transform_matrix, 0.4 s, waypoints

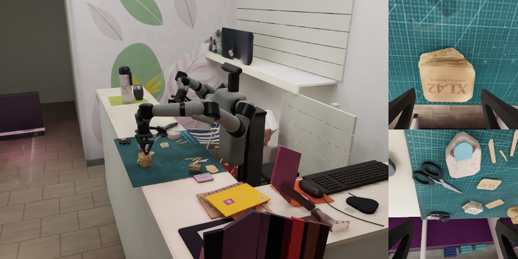R 256 -214 150, 47 17 -87, -16 98 10, 89. L 508 120 85, 0 1 -100, -1 100 1, 73. Camera 836 1696 771, -33 -88 -34, -94 35 0
right matrix: -0.870 -0.160 0.467 0.256 -0.091 0.982 0.168 -0.214 -0.485 0.103 -0.868 0.150; gripper: 0.089
left matrix: -1.000 -0.011 -0.001 0.508 -0.011 1.000 0.009 0.120 0.001 0.009 -1.000 0.085; gripper: 0.073

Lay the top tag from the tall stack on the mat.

right matrix: -0.870 -0.162 0.466 0.256 -0.093 0.982 0.167 -0.214 -0.485 0.102 -0.869 0.150; gripper: 0.090
left matrix: -1.000 -0.005 0.002 0.508 -0.005 1.000 0.006 0.120 -0.002 0.006 -1.000 0.078; gripper: 0.074
